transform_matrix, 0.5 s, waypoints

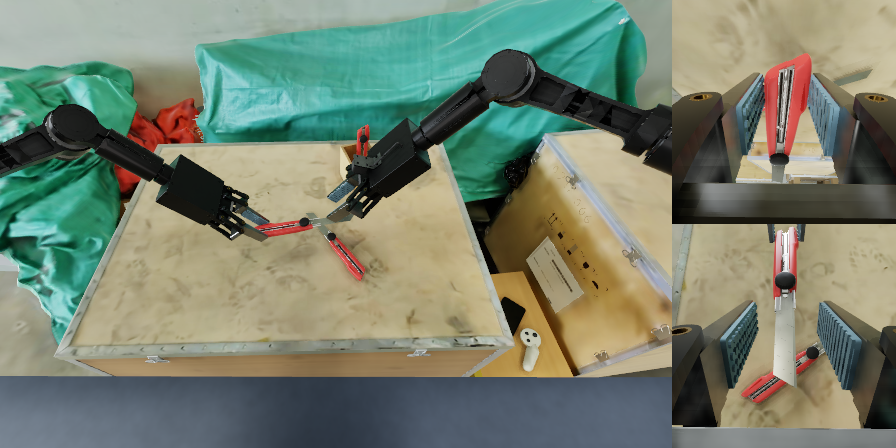R 522 0 185, 1 64 -77, 100 0 1, 42. L 521 162 111, 3 -64 -77, 100 6 -1, 30. Base. Head 0 53. Camera 111 1 665, 61 0 -79, 0 -100 0
right matrix: -0.002 1.000 0.006 0.522 0.770 -0.002 0.638 0.000 0.638 0.006 -0.770 0.185; gripper: 0.042
left matrix: -0.054 0.998 0.028 0.521 0.767 0.059 -0.639 0.162 -0.639 -0.013 -0.769 0.111; gripper: 0.030
base: 0.000 0.000 0.000
head: 0.000 0.920

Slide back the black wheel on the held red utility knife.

right matrix: -0.006 1.000 0.009 0.523 0.766 -0.001 0.643 0.011 0.643 0.011 -0.766 0.180; gripper: 0.023
left matrix: -0.054 0.998 0.027 0.521 0.768 0.059 -0.638 0.162 -0.638 -0.014 -0.770 0.111; gripper: 0.000
